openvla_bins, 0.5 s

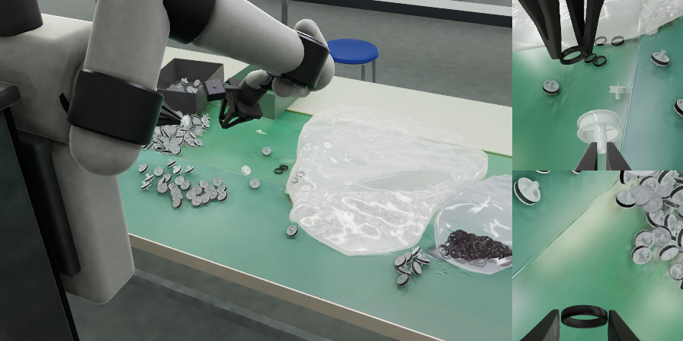R -74 -118 1201, -56 55 62, -31 -83 46, 24. L -188 -120 1196, 94 33 8, -20 74 -64, 4. Camera 692, 0 -83 -55

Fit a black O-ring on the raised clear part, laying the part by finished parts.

107 123 127 99 133 197 40 128 128 128 128 128 128 0
